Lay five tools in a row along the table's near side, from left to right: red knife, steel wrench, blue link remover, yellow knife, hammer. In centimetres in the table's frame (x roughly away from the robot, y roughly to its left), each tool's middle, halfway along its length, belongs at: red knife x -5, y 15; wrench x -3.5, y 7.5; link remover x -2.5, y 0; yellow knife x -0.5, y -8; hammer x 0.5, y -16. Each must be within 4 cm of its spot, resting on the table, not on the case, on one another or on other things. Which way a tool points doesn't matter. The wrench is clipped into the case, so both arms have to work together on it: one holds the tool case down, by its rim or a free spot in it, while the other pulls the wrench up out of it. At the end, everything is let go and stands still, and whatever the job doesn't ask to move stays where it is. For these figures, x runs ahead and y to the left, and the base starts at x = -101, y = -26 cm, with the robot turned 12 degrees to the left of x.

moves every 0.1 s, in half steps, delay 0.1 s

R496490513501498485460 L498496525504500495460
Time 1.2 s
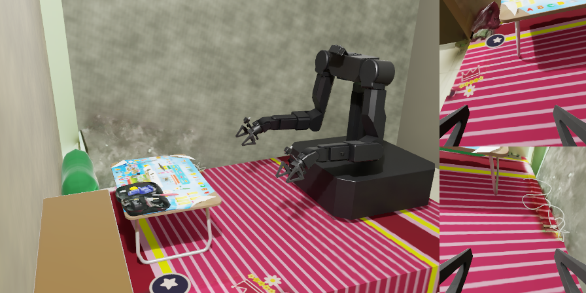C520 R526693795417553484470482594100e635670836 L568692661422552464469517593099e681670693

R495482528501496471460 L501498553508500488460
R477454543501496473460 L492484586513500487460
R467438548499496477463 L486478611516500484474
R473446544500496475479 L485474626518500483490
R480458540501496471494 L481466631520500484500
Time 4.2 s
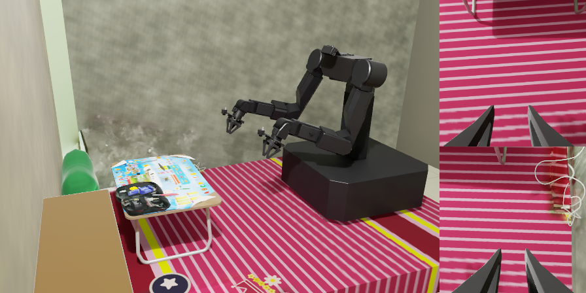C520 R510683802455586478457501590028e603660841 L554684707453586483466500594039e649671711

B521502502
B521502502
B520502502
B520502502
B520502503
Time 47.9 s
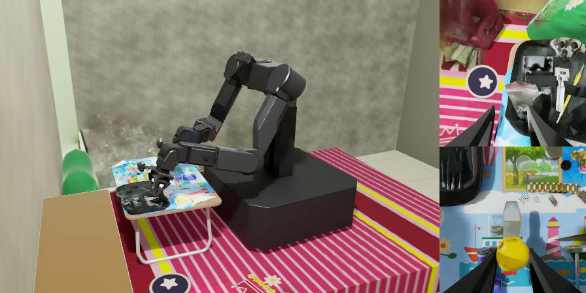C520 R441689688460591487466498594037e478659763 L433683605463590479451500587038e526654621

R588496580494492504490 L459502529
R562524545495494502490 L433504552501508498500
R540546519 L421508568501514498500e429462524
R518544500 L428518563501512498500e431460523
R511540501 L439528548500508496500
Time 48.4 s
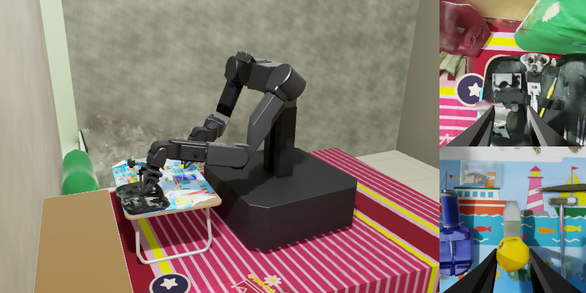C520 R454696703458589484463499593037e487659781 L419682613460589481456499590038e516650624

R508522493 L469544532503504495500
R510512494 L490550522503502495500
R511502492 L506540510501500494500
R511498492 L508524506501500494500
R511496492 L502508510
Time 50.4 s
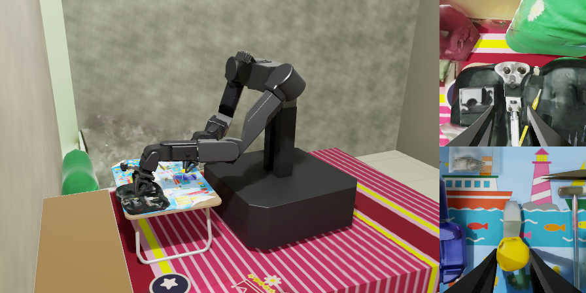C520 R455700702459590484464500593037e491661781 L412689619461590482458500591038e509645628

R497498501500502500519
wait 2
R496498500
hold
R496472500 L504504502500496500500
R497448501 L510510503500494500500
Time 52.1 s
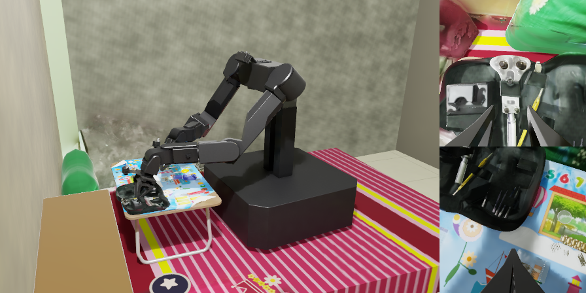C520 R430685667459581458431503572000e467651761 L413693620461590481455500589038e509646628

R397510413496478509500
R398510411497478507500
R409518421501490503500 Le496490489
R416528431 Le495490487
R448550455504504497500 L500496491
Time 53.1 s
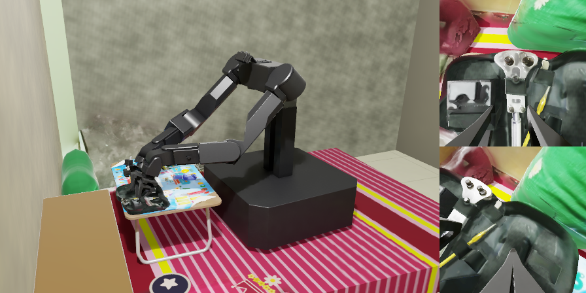C520 R403696639462576447418499558000e455639731 L415695619462590481455500589038e510645626

R508526502 L496496498
R508528506 L498496499
R509526509 L498496499
R514528509 Le496490489
R512526508 Le496490489
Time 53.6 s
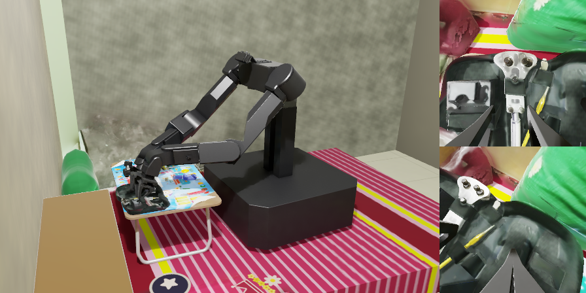C520 R403698638462575447419500558000e456640730 L415695619462591481454499589038e509645626

R508520506 L499496493
R506516505
R506514505
R506514505
R505512503
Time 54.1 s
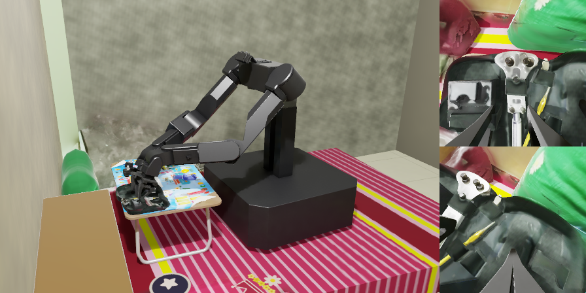C520 R403699639462576447419500558000e456640730 L415695619462590480455500589038e509644625

R505510503
R505510504
R503508504
R503508504
R503508504
R503508504
R503508504
R502508505
R502508505
R502508505
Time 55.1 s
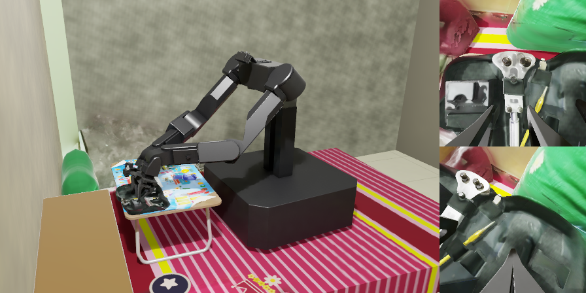C520 R403699639462575447419500559000e456641730 L414695619462590481455500589038e509644625

R502508505
R502506505
R502506505 L496502503
R502506505 L494504504
R502506505 L495510506
R502506505 L498516508
R502506505 L500520513
R502506505 L499520515
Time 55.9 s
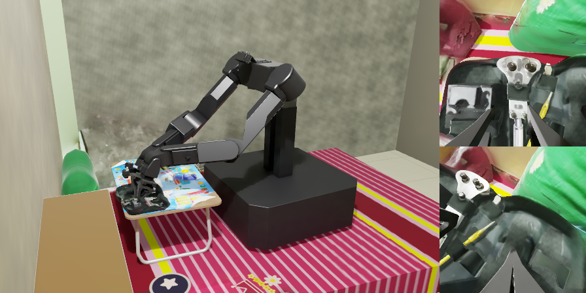C520 R403699639462575447419500559000e457641730 L414696618461590479454501589038e508643625

R502506505 L499518515
R502506505 L499514515
R502506505 L499510515
R502506505 L497506516e493494501
R502506505 L497504516503500499461e493494501
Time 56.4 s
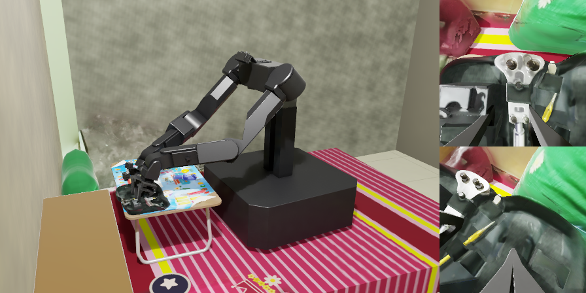C520 R403699639462575447419500559000e457641730 L414699618462590480454500589038e508643625

R502506505 L498500504498502499461
R502506505 L500500504501500498476
R502506505 L501502503501500498481
R502508505 L499502502500500500481
R502506505 L500502500498500499481
R502506505 L499496502
R503506504 L499488502
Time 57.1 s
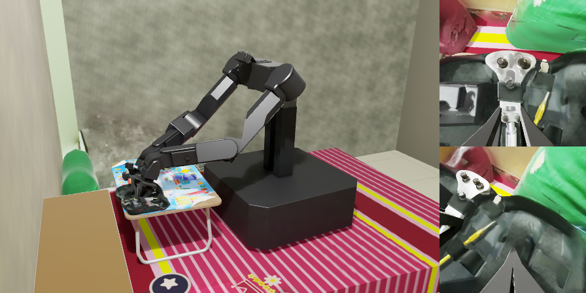C520 R404699639462575447419500558000e457641730 L413699620462590481454500589020e507642625

R504504502 L494476504
R504504502 L488468506
R501504503 L486454507
R500506504 L483440507
R499504506 L480448508498504508490
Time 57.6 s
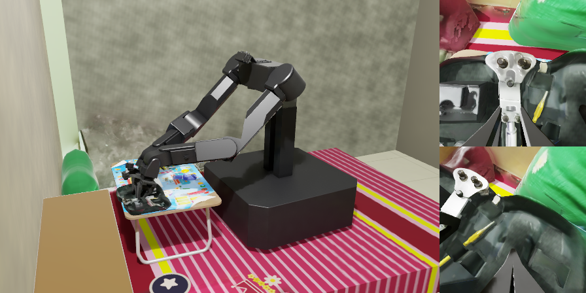C520 R404699638463576446418501558000e457641730 L414696620466592481453501588020e506641625

R499504506 L486470502498502508490
R499504506 L495488496
R499504506 L499492497
R497504505 L499492497
R499506506 L498492499
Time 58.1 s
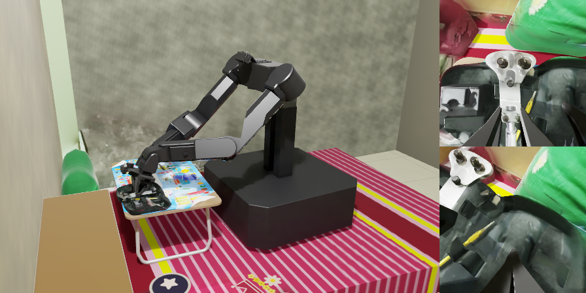C520 R404699638463576446419501558000e457641730 L412692621463591481454500589020e506641624

R499504506 L500496500
R497504505
R497504505
R499504506
R499504506 L502504501
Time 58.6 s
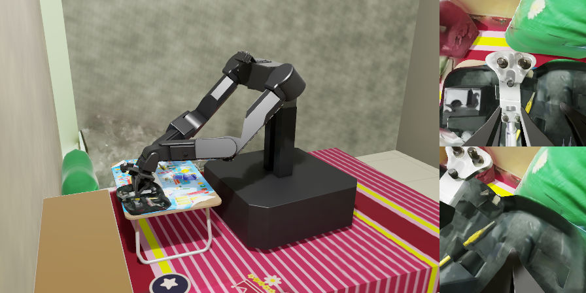C520 R404699638463576446419501558000e457641730 L412690620462590481454500589020e506641624

R497504505
R499504506
R495498502 L505480503
R492490498 L509460504
R487482496 L531456519
R482472491 L558468537
R477454489 L590494558
R473436487 L606504566502506501490
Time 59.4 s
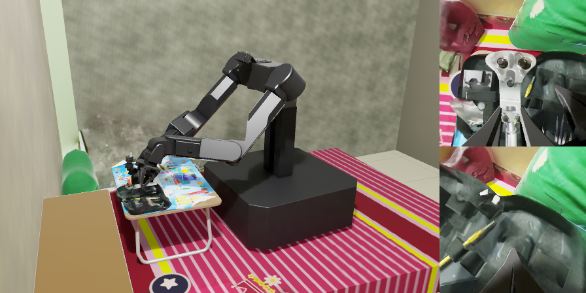C520 R404699638464577448419501558000e456640730 L420683623463590479452501588020e513645621

R475412483496500505500 L603498576503508504490
R476390482492498507500 L598494582502510505490
R476378491486498511500 L591498597502510505490
R478376500486498511500 L590504605503510504490e548532516
R485398540487504509500 L588508609504510502490e541528522
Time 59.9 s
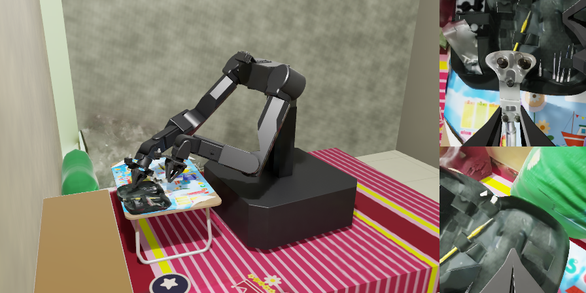C520 R404692642465581453419500559000e455640735 L446684641462590480455501590019e531658622

R493422570490512506500 L586506599499510502490
R506448594492514503540 L578522593504508500490
R510450591491512505540e525526596 L569536587505506498490
R504440575489506508532e522516584 L542550556
R498436559489504510511 L518560535
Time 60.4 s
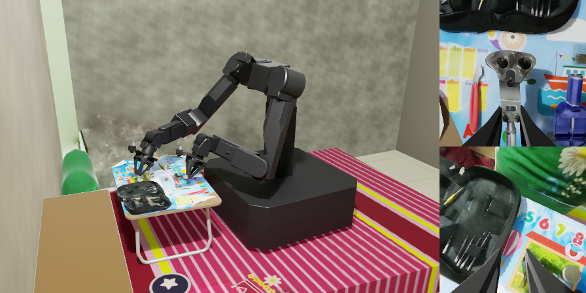C520 R406687666461582459428500569034e458645755 L464690660460590481460502591019e541664628

R493440543490500511500 L506554514
R492442530490498511500 L508548506501498494490e520512523
R490448506489498508500 L505532509e515510520
R493452488490496506500 L504522511
R490452480490496506500 L502514510
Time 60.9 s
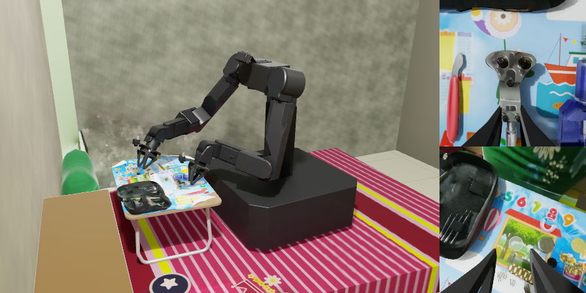C520 R407686679459582459430500571040e462646767 L465699662459589481460501592019e545667632

R488452479490496506500 L501508507
R488452479492498507500 L502508510
R487452481491498509500 L502506510
R488458483492498507500 L502506510
R486466489495500506500 L501504507
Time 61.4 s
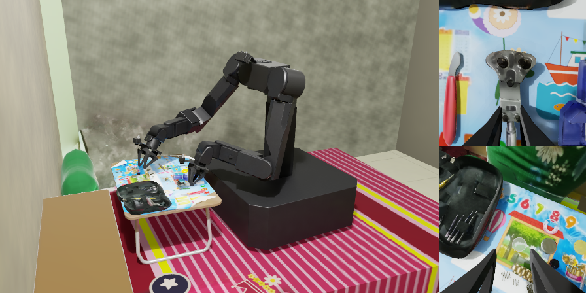C520 R407684677459580457429501570040e462646767 L465699662460590482460501592019e545667633

R487478494 L503504504
R495490497
hold
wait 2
L500500500502500501521
L500500500502500501521
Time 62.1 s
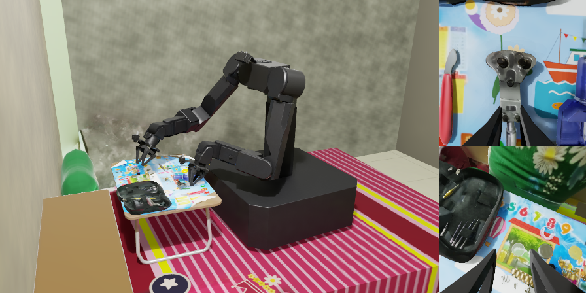C520 R406680676457579456428500570040e461645767 L465700663461590482460500592020e545668634

L501500498500500500519
hold
hold
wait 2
L506476501497500507500
L513452502493500514500
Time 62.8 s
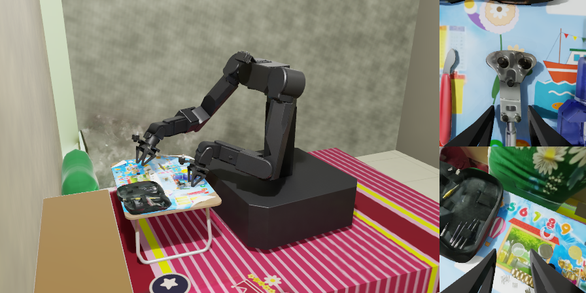C520 R406680676457579456428500570040e461645767 L465700663460590482459500591039e546668633

L523434489491502524500
L531432468488504530500
L537450440491502523500
L539466428496500513500e564490444
L531474435497500505500e552488452
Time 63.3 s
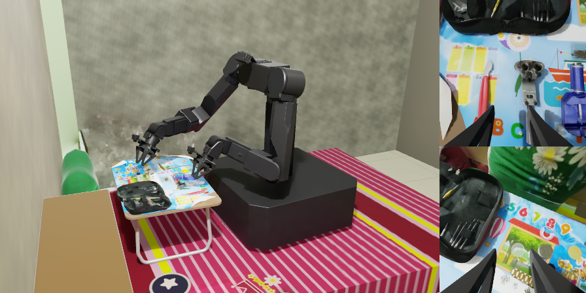C520 R406680676457579456429500570040e461645767 L471687655444579475460501592039e554667627

L527480444
L512486470
L503490484
L501496498
hold
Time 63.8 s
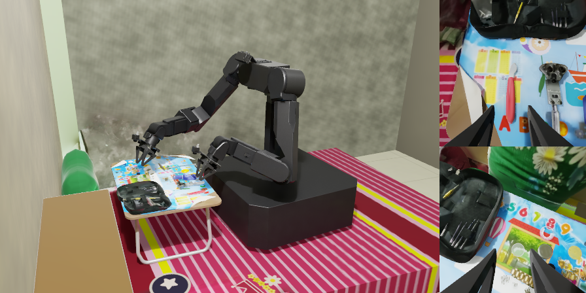C520 R406680676457579456428500570040e461645767 L475684647444579474460501592039e561665620

hold
hold
hold
hold
hold
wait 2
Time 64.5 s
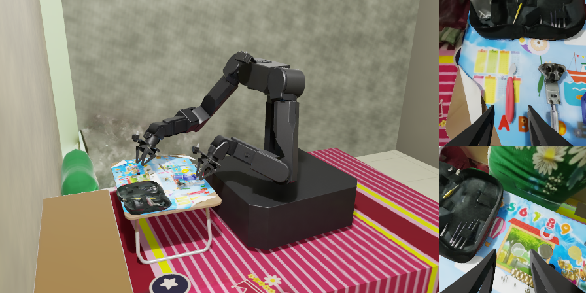C520 R406680676457579456428500570040e461645767 L475684647443578475460501592039e561665620

hold
hold
hold
hold
hold
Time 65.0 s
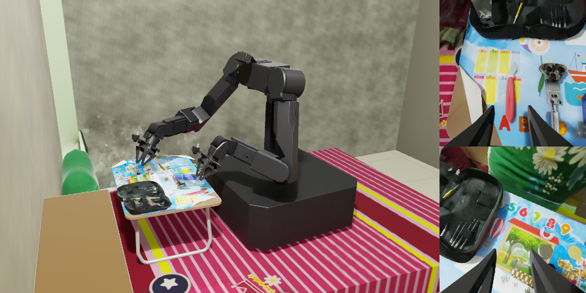C520 R406680676457579456428500570040e461645767 L475684647443579475460501592039e561665620

hold
hold
hold
hold
hold
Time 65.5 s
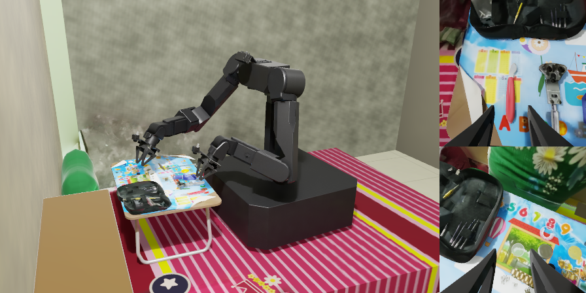C520 R406680676457579456428500570040e461645767 L475684647443579475460501592039e561665620

done
